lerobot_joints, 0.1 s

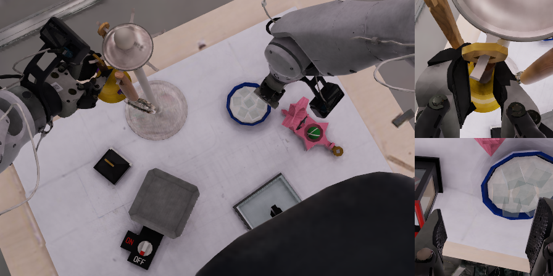R joints 14 -69 -67 -76 -137 -6 -31, 428 -251 100, 0 0 -100, -40 92 0, 69. L joints -33 -80 79 -80 -17 -30 34, 534 64 342, 30 -77 -56, -93 -36 0, 13. Camera 195 35 1134, 19 -10 -98, -45 -89 0
{"right_j1.pos": 14.4, "right_j2.pos": -69.4, "right_j3.pos": -67.1, "right_j4.pos": -75.5, "right_j5.pos": -137.2, "right_j6.pos": -6.4, "right_j7.pos": -30.9, "right_grip.pos": 57, "left_j1.pos": -33.4, "left_j2.pos": -79.6, "left_j3.pos": 79.1, "left_j4.pos": -79.7, "left_j5.pos": -17.3, "left_j6.pos": -29.9, "left_j7.pos": 34.2, "left_grip.pos": 11}

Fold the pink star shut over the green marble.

{"right_j1.pos": 14.4, "right_j2.pos": -69.4, "right_j3.pos": -67.1, "right_j4.pos": -75.5, "right_j5.pos": -137.2, "right_j6.pos": -6.4, "right_j7.pos": -30.9, "right_grip.pos": 58, "left_j1.pos": -33.3, "left_j2.pos": -79.6, "left_j3.pos": 79.1, "left_j4.pos": -79.6, "left_j5.pos": -17.3, "left_j6.pos": -29.9, "left_j7.pos": 34.2, "left_grip.pos": 22}
